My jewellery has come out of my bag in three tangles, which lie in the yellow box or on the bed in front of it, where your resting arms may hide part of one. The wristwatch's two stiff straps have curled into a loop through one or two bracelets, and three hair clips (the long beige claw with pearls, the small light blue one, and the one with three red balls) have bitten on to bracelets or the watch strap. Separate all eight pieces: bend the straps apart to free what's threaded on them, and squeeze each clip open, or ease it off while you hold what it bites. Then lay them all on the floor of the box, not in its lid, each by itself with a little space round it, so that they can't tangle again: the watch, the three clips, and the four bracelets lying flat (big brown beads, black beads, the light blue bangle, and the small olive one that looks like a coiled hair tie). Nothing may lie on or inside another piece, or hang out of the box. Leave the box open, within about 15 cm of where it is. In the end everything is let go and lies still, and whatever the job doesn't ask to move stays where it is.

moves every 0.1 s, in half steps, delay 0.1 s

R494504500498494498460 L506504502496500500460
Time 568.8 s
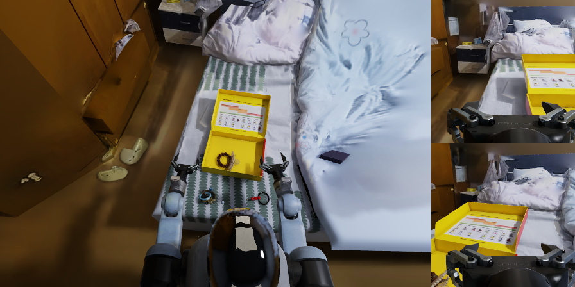C560 R566770390487527595599500513104e573770230 L459774392518521596598505480104e441770234

R488508503494490494460 L512506501492500501460
R482514505489482491460e582488524 L526506504486498503460e472500526
R472516506485476489472e603484537 L536510505480498503460e469502540
R469524508481470481484 L555512506474500504472
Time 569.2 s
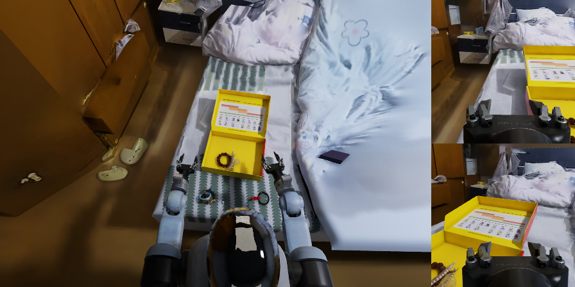C560 R563772391479533592597497523059e583769234 L462777393516530594598505482060e437770238

R455526509479462482492 L561516510470498504484
R459526511479460482500 L571514513466498504495
R461528513477462482500 L569538505455500513500e296392732
R459528513476462480500 L570556499445498518500e372390744
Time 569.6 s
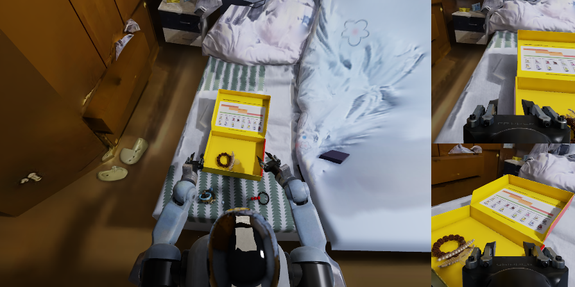C560 R555777393462551577587491549047e603762248 L474778395516545588598500482040e422766258

R459528513476460480500e644382630 L566564497439496520500e439396739
R469534512476460476500 L556558502441496522500e490410713
R467534512476462478500 L549544508449498520500e527426676
R465532513476460478500 L545532517465498515500e545450625
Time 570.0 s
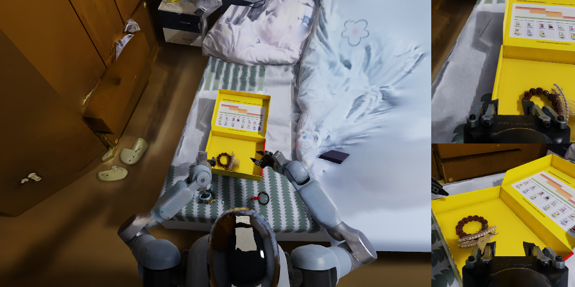C560 R545783395450568553567492574047e624743273 L487788394510574566599500484040e412753292

R469532514478460478500 L542530519477498508500
R469530518478464478500 L533536510480498505500
R465528517476464480500 L523530508484498503500e526472548
R471524516479466482500 L514522505488498503500e507464544
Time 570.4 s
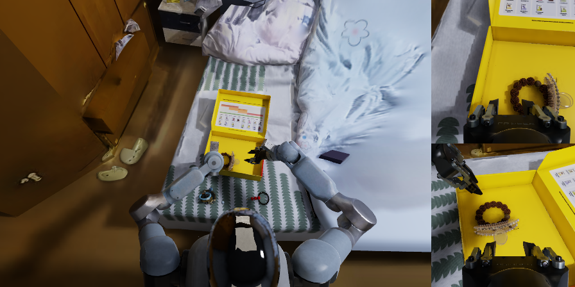C560 R537788396449581529545496589047e625729296 L495794396506585553599503485040e420748308

R479522518483472483500 L507512508494498502500
R483520515485478487500 L502506506
R485518511487482489500e452460562 Le488468523
R493514511491488491500e465466545 Le480458528
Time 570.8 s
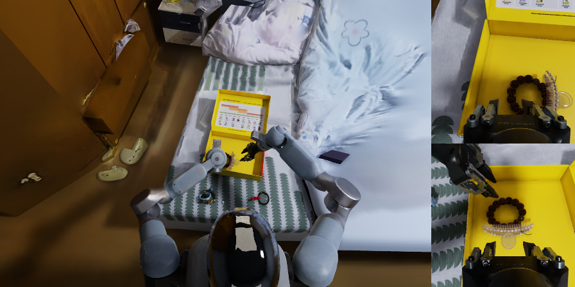C560 R529793399455589504522507597047e612721315 L498797396505588548599502486040e421743314

R499510508493490492500 L492496507
R500506504498494496500
R502502504 Le497488508
Le497486508
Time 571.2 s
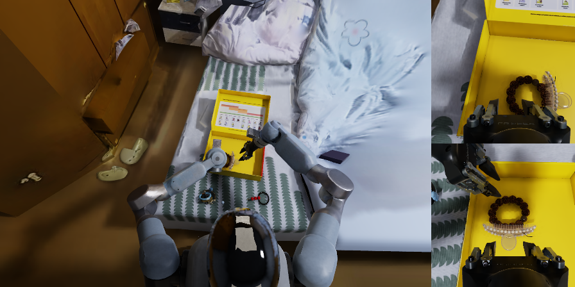C560 R527795400459591498516509598047e607717321 L497797397505588548599503485040e419739317

hold
hold
hold
hold
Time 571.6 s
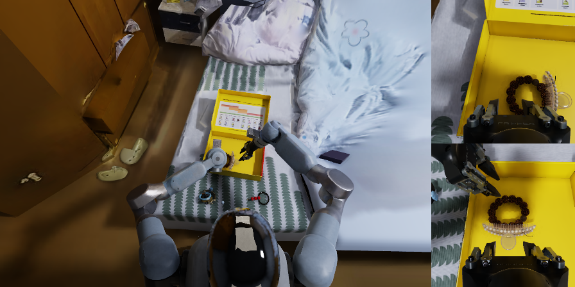C560 R528795400459591498516509598047e607717321 L497797397505588548599503485040e419737317

hold
hold
hold
R494528498498504500500 L500520504498502502500
R490550497496508500500 L503538510
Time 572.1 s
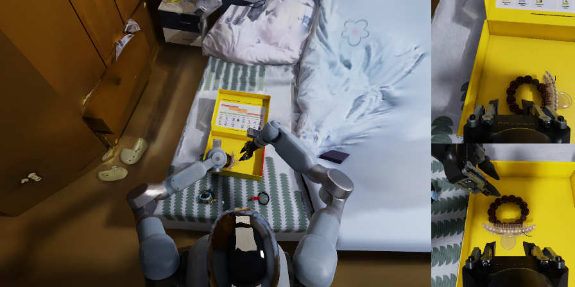C560 R528795400459591498516509598047e608717321 L497797397505588548599503486040e418737318

R487556491494508500500 L503542510500504502500e501480516
R494530494 L502526502e491468521
R492520499 L495518508
R486522501 L499520512
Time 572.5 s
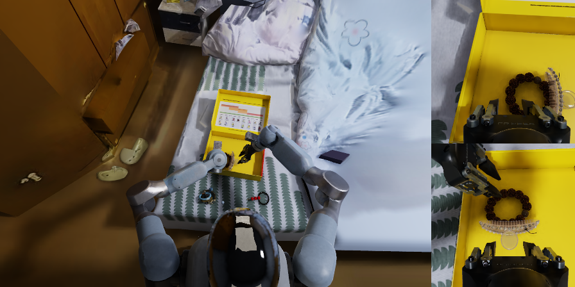C560 R527804399459591498520511597047e605721321 L498804399505588548599503483040e418734320

R484524499 L501526508e503478518
R488520499 L502524504e502470522
R496512498 L497514508
R498506498e500488506 L497512508
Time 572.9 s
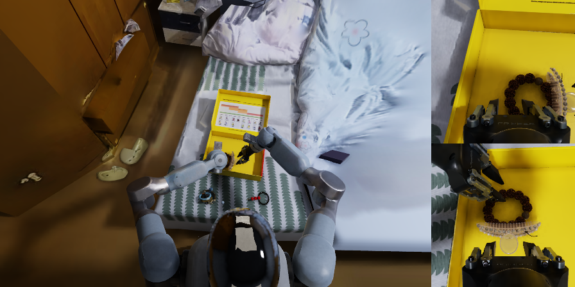C560 R524807400459591498520511597047e603722321 L498808400505588548599503483040e419730323

R498504498e502486506 L500514506
L504514506e507480516
L502514504e505476518
R500500500500500500460 L498504506500502504460
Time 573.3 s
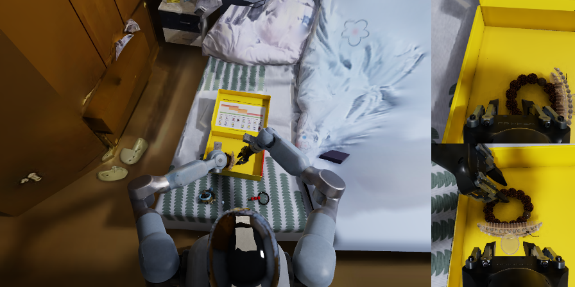C560 R524808399459591498520511597047e603721322 L498811402505588547599503484040e419729324

R500500500500500500460 L502500502500502502460
R500500500500500500466 L504500500500502500471
R500500500500500500484 L502502498500500500482
L502500498500500500482
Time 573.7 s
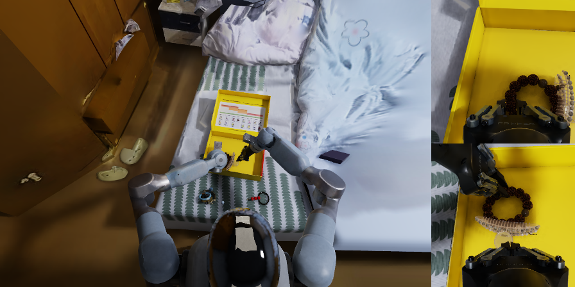C560 R524808400459591498520511597003e603721322 L498811402505588548598504483019e419727325

L502500498500500500482
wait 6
R506488498500500500540
R512474497500500500540
R513466491500500500538
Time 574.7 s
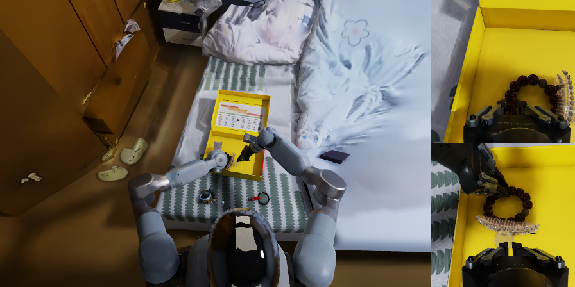C560 R525806399459591498520511597018e604720322 L497811402504588548599504483019e419727325

R511466485500500502519
R503480488500498502507
R498492496
R494496498
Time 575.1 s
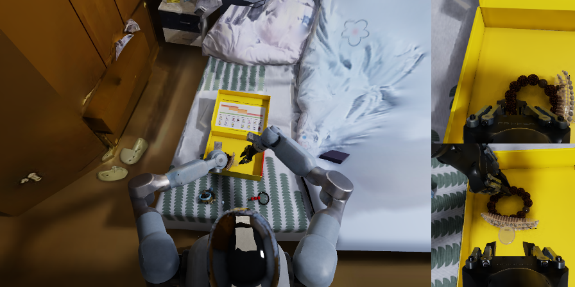C560 R528802398459591498520511597046e608718320 L498811402504588548599504483019e419727325

R496498498
R496500498
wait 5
R494496498499512492500
R490492495497524482500
R481492491497522482500
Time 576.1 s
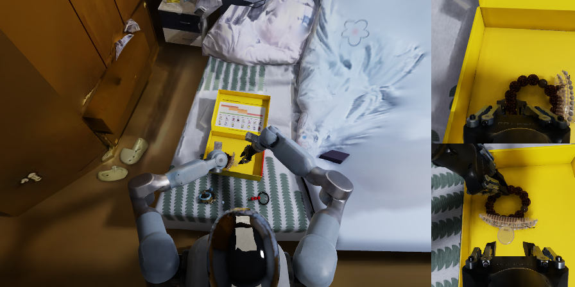C560 R528802398462592499524511596046e608718320 L498811402504588548598504483019e419727325

R506502498500522474500e459320565
R516520503500514478500e457386543
R516530503501504488500e466450523
R510528503
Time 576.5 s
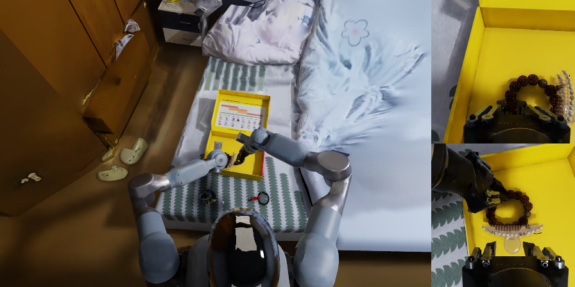C560 R522801396470595502538510592046e602693330 L498811402504588548599504483019e419727325

R508516505
R500512504
R500516502e477478512
R500518500e471472514
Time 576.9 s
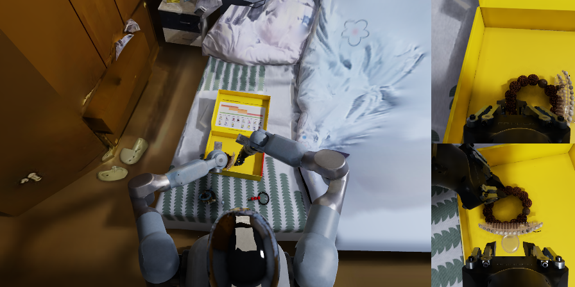C560 R523805397471596503538509592046e600692332 L498811402504588548599504483019e419727325

R506514506
R505514508
R500512504
R502510500500500498460e482486507
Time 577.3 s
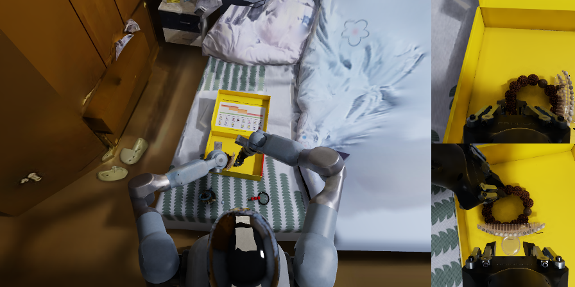C560 R522808397471596503538509592046e595689334 L498811402504588548599504483019e420727325

R504504502500500498460e484482507
R506500506502500498466
R506498506500502500471
R504500506500502500471
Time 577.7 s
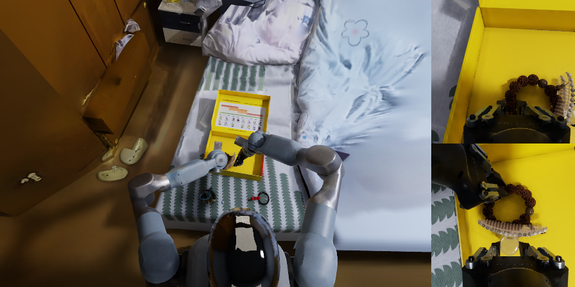C560 R522809396472596502538509592031e593687335 L498811402504588548598504483019e420727325

R504500504500500500471
R504500504
R504500504
R502500504
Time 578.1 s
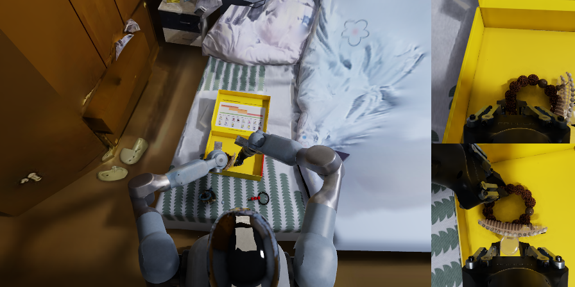C560 R522809396471596502538510592031e593688335 L498811402505588548599504483019e420727325

R502500504
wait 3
R508498499 L494500502
R514496497 L490498505
R518494493 L486498505
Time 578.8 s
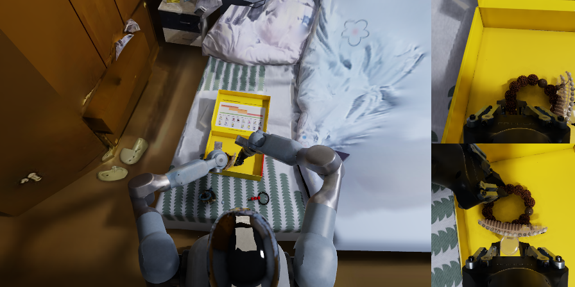C560 R522809396472596502538509592031e593687335 L498811402505588548598504483019e420727325

R517496491e500470500 L480498507e491476509
R515498487e494466502 L479496510e491472511
R515498487 L475494512
R507470485 L481468509
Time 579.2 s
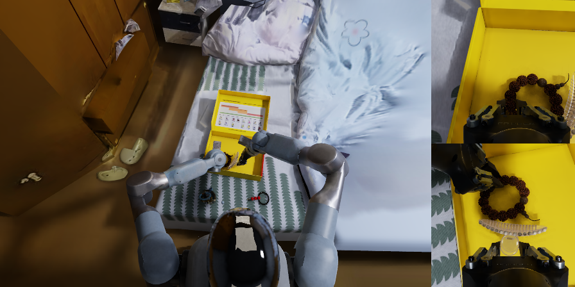C560 R527808397472596503538508592031e594682334 L496811403505588547598504483019e418723326

R505442484 L488438507
R497456488e506458494 L497444512
R489484489e494478500 L503474510e496482506
R493506484 Le500490504
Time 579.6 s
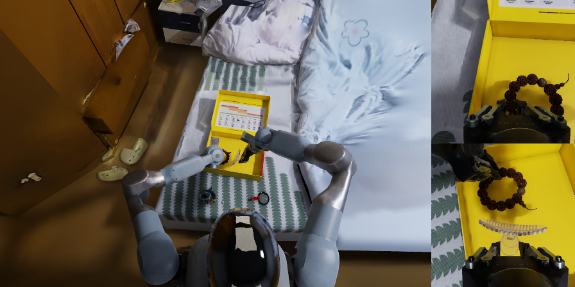C560 R529800396472596503539508592031e596676333 L494804403504588547598504483019e416720327

R491504487 L498496504
R489502489 L500494504
R489502489 L500496504
R493500490 L500496504
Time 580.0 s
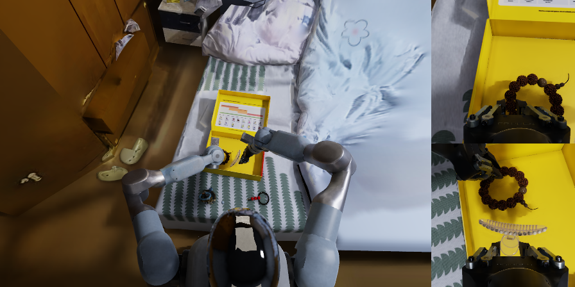C560 R528800396472596503538508592031e596675333 L494804403504588547598504483019e416719327

R496500494 L500496502
R498500496
hold
hold
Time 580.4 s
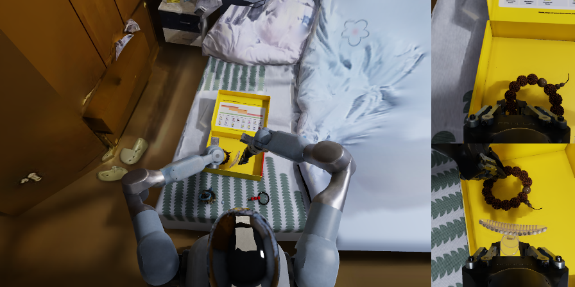C560 R528800395472596502538509592031e596675333 L494803404504588548598504483019e416719327

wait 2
R503498508 L505500512
R507496518500502500490 L510500521500502500490
R517490537500506500490 L519498547500504500490
R523488546498506500490e475490510 L525496564500506500490e547476533
R530486560498508500490e469492512 L528494578500506500490e559468540
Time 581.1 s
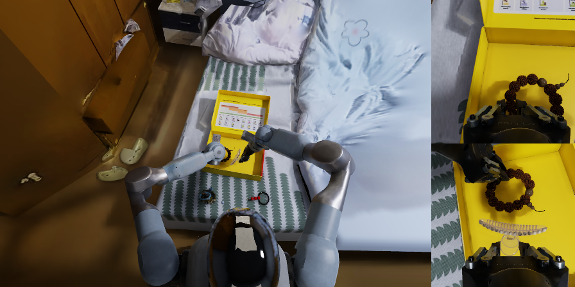C560 R529799398471596501539511591031e595676333 L497803409506588547598503481019e420718330

R537484567500508498490 L524496584
R532496560502508498490 L522502579500504502490
R525514546500508498490 L519506569
R516530521 L505526544500502502490e545484519
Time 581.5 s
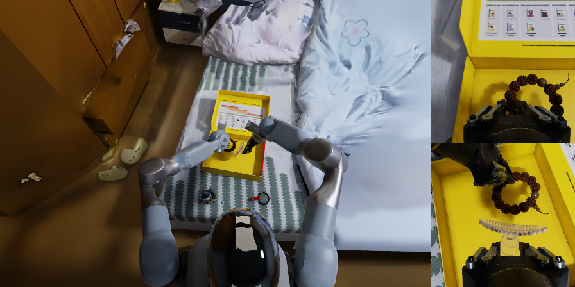C560 R534797409470596502544511589031e590676335 L504802423509588547597503476019e431714336

R511536511500504500490 L499542520500504502490e531488512
R504534502 L488544507
R502530500 L492538503
R502518502 L498528498
